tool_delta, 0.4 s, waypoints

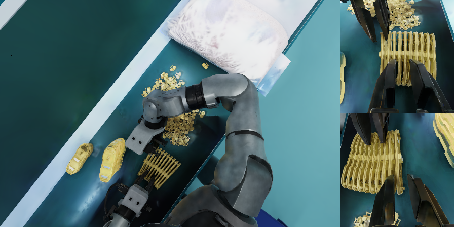R -59 727 -11, -15 74 -66, -83 27 49, 16. L -59 719 -85, 47 49 73, 84 2 -55, 17. Camera 759, 0 99 13, 100 0 0

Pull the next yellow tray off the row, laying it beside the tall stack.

R507505510477490482499 L494501500500498498501
